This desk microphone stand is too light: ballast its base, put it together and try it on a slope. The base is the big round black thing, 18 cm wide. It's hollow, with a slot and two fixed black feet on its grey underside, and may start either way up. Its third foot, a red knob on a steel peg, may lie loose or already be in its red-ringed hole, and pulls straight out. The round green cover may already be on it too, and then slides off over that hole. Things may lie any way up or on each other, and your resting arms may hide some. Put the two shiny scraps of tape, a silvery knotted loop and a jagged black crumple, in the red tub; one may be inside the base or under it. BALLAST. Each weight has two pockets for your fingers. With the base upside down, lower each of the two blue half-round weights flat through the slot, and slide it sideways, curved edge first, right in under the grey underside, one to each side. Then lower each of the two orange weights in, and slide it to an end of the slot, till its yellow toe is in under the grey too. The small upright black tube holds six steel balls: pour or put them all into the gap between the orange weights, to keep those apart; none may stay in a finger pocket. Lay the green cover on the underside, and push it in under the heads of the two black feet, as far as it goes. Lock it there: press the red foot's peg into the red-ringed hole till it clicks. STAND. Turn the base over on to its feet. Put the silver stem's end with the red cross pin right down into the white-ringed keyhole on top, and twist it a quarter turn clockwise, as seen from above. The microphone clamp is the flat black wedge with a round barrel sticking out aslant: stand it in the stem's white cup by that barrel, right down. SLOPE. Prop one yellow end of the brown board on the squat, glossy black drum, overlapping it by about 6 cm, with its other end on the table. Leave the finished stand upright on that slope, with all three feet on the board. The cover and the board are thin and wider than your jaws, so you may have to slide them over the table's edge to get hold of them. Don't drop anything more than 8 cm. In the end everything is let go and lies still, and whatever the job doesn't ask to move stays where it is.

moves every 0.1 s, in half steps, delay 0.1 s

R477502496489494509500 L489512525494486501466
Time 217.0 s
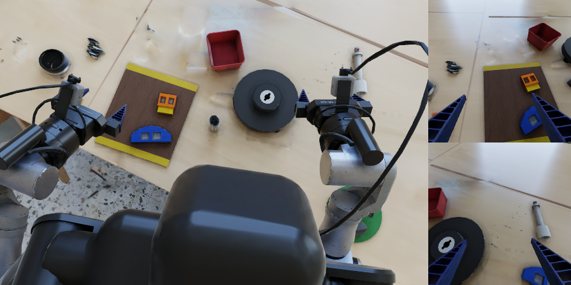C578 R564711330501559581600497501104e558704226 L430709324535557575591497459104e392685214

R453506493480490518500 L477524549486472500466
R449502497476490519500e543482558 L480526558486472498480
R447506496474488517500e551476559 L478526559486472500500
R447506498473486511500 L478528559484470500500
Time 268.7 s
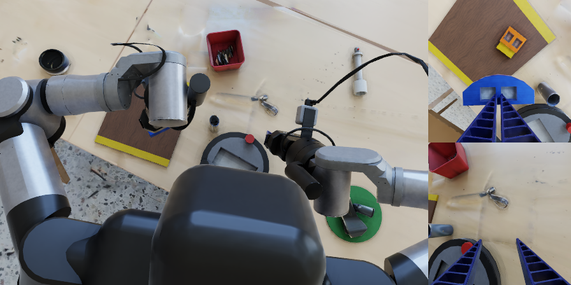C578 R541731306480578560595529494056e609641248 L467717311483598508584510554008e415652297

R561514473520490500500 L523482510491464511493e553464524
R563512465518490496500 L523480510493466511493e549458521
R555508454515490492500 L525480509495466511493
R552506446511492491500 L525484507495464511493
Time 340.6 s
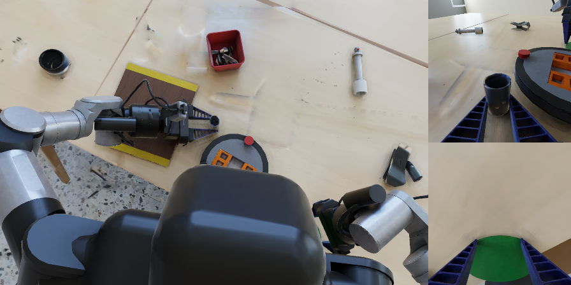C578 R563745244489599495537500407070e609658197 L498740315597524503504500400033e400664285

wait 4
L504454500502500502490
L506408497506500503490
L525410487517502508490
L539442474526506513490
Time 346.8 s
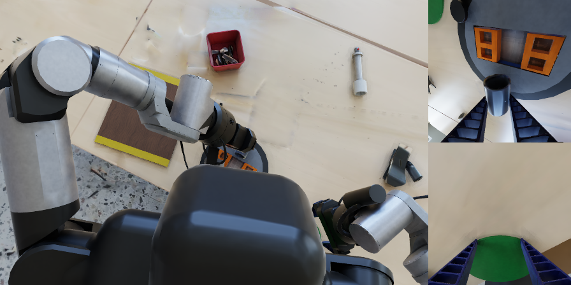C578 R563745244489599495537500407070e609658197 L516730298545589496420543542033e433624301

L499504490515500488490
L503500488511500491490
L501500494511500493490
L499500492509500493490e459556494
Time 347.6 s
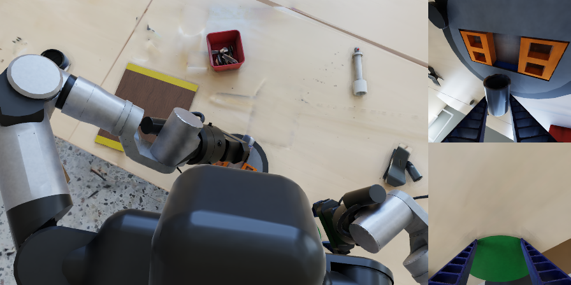C578 R563745244489599495537500407070e609658197 L516731298556582513425543551033e419643300

L500500498506500495490
L500500498506500495490
L500500496508500495490
L500500496506500497490
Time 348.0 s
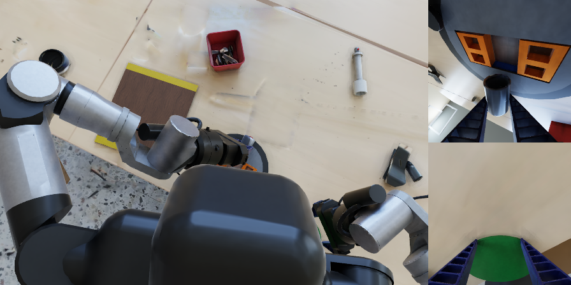C578 R563745244489599495537500407070e609658197 L517731298558579517427543553033e417647299

L498500496506500497490
L500498498508500495490e485526490
L499500492506500495490
L499498494506500495490
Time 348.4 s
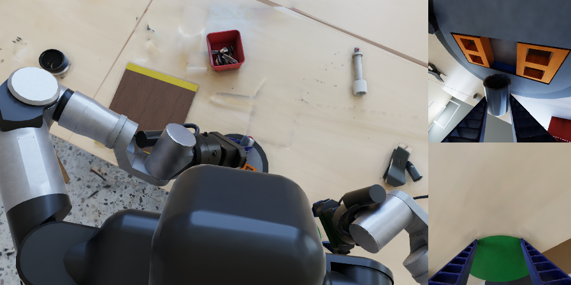C578 R563745244489599495537500407070e609658197 L516731298560577521428542555033e415651298

L500496496506500495490
L498496496506500495490
L498496496508500495490e480532482
L498498496508500495490e478536480
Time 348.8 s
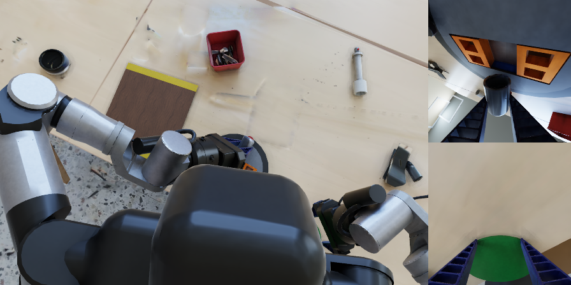C578 R563745244489599495537500407070e609658197 L516730298563573526429541558033e412655296

L499496494508500495490
L499494494510500495490
L499492492509500493490e475542471
L499492490511500491490e457574440
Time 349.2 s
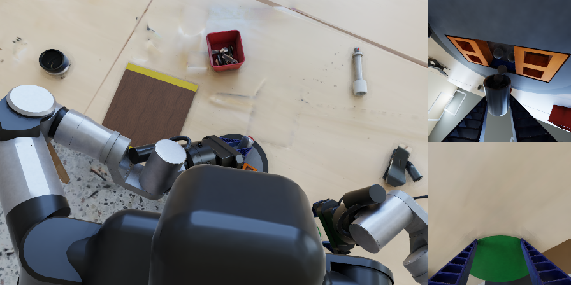C578 R563745244489599495537500407070e609658197 L516729297566569531431539561033e408665289

L495492494511500491490
L495494494511498491490
L499494494505498493490e475582404
L496500496496494496490
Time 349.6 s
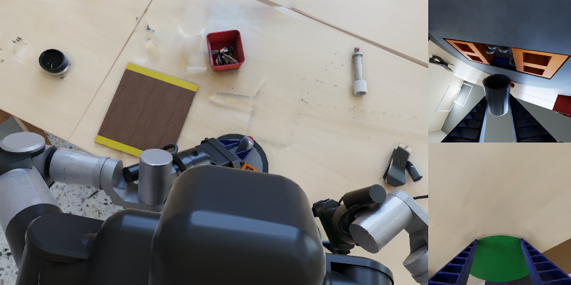C578 R563745244489599495537500407070e609658197 L515728296569563536433537564033e401680274

L502496500
L502498496
L502504500487502505490
L504510502475502513490
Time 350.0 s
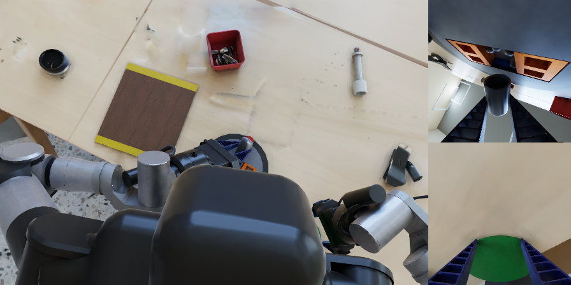C578 R563745244489599495537500407070e609658197 L516729295568566532432540561033e401681274

L506506515476500517490
L505508511474500517490
L503502512487500507490e519486524
L503496510487500509490e519486522
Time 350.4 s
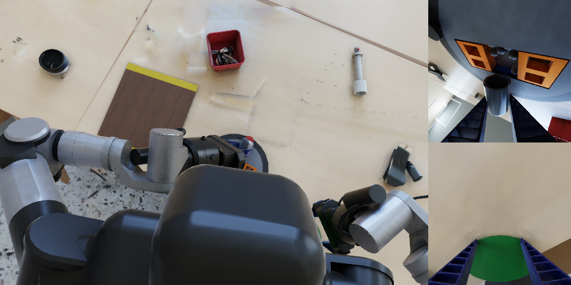C578 R563745244489599495537500407070e609658197 L516730298561577521428542555033e407675284

L500500498473500515490
L503492508473500515490
L501496508474500517490
L503494506474500517490
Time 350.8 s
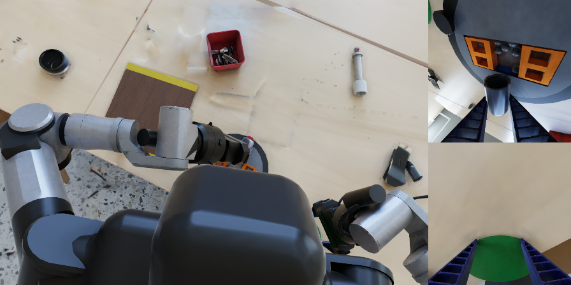C578 R563745244489599495537500407070e609658197 L516731296551586503423544546033e413670290

L501492508471500515490
L501492508471500515490
L501492510474498517490
L501492506472498517490
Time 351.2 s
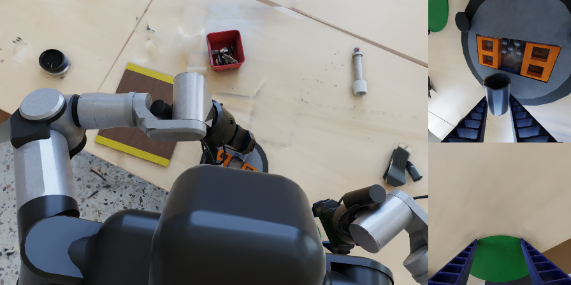C578 R563745244489599495537500407070e609658197 L516729296540590483417543536033e422665295

L501492506472498517490
L501492508472498517490e551464523
L503492506472500517490e555458522
L499498510487500509490
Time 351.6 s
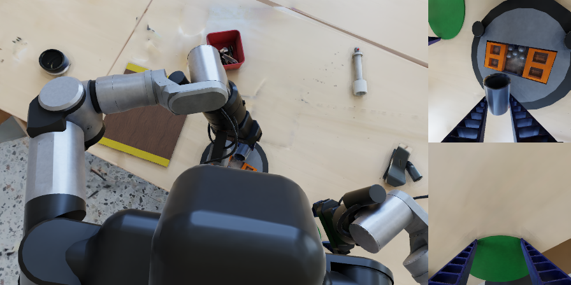C578 R563745244489599495537500407070e609658197 L516728296528588463412539527033e431661299

L501500506
L498502502
hold
hold
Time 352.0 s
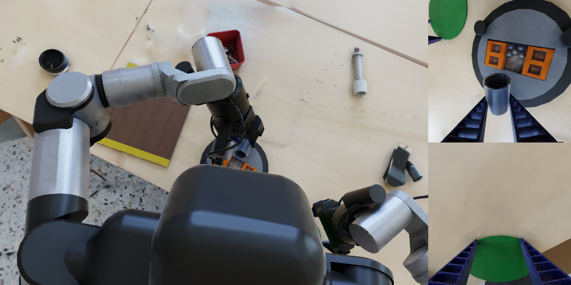C578 R563745244489599495537500407070e609658197 L516728297528588462412539526033e433658300

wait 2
L494482503492490499490
L489464507482480498490
L486476516477474496490
L486496516475472497490e472490499
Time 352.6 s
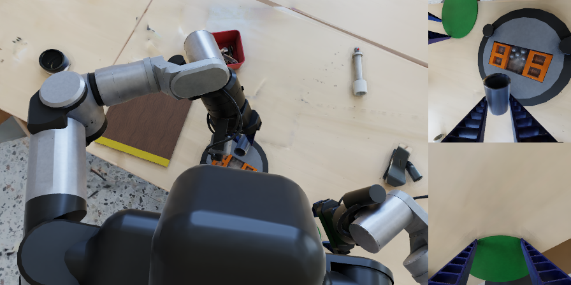C578 R563745244489599495537500407070e609658197 L514723298534583456410543512033e430658300

L484504516474470497490e472490499
L482504522478472498490
L484502518475472497490
L486502516474470497490
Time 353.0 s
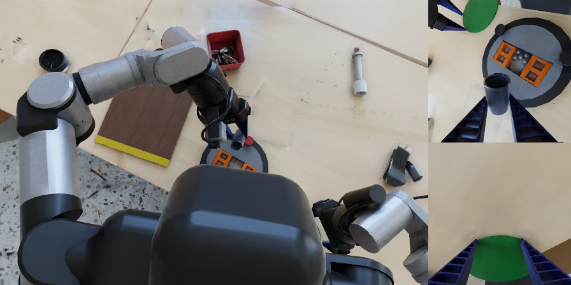C578 R563745244489599495537500407070e609658197 L511723301546573449412545484033e425659299

L484502518474470497490
L484500516475472497490
L484500516475472497490e477502492
L486500516474472497490e479502494
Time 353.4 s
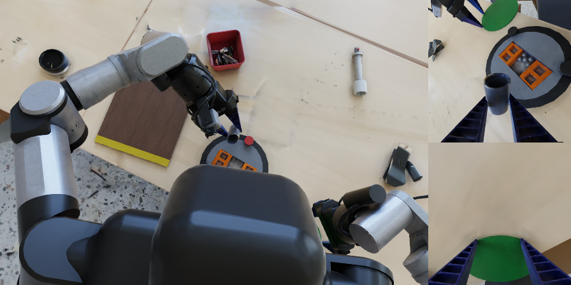C578 R563745244489599495537500407070e609658197 L509723303559561447420542458033e420662296

L482504518476472499490
L486502516474472497490
L486504516473472495490
L484506516473472495490
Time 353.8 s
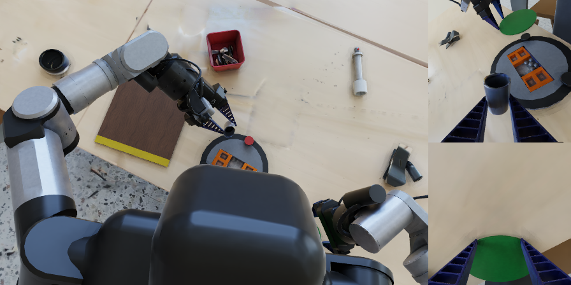C578 R563745244489599495537500407070e609658197 L505724307573548450433532433033e415665293

L482508516474472497490
L484508516475472497490
L484508516475472495490
L484508516473472495490
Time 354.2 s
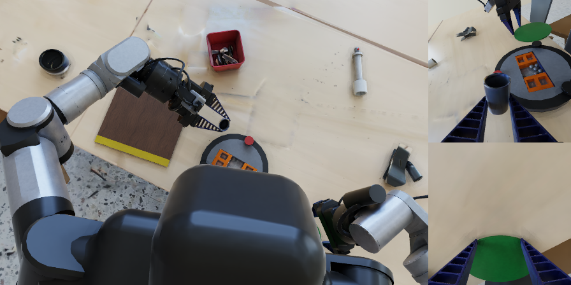C578 R563745244489599495537500407070e609658197 L502725310582537457447521418033e411669290

L484512516474472497490e480512484
L483514514475472497490e480512482
L481530510475474497490
L483538508477476494490
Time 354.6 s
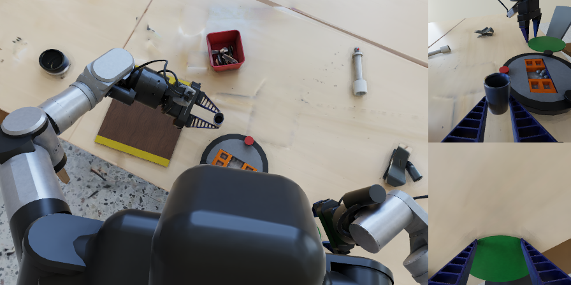C578 R563745244489599495537500407070e609658197 L499728313591528469466505406033e408673286

L491524507486486498490
L498520502496496498490
L502520502
L500522500
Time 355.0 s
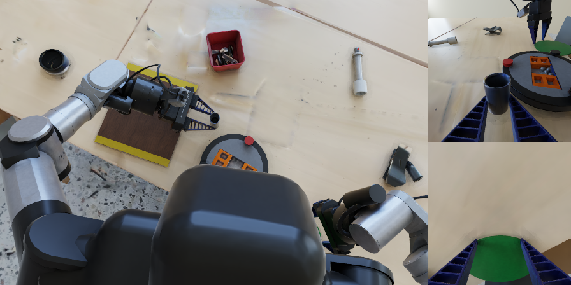C578 R563745244489599495537500407070e609658197 L498734314593524473472501404033e410677283

L498520500
L500516500498498500490
L502514500
L502512498
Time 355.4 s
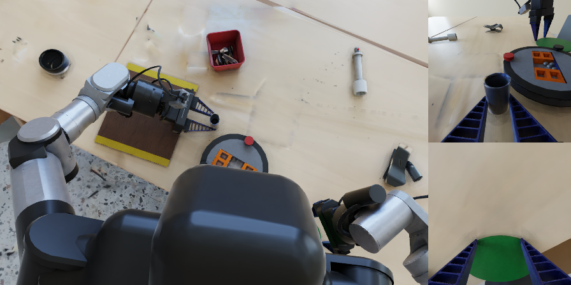C578 R563745244489599495537500407070e609658197 L498737314593524474473500404033e412679283

L500508498
L500508498
L502510498
L502508498
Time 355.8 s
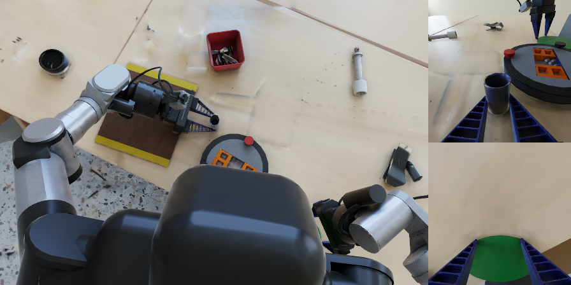C578 R563745244489599495537500407070e609658197 L498739314593524474473500404033e414680283

hold
hold
hold
hold
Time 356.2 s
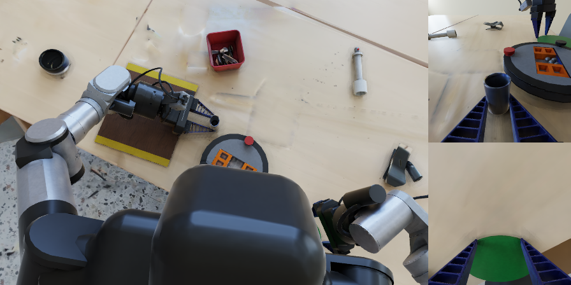C578 R563744244488599495537499407070e610656198 L498740314593524474473500404035e415681283

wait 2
R504470504 L500500500500500500528
R507440505 L500500500500500500528
R511442507 L500500500500500500523
R490458517495508507500 L488474503500500500505
R471464529489516513500 L479446506
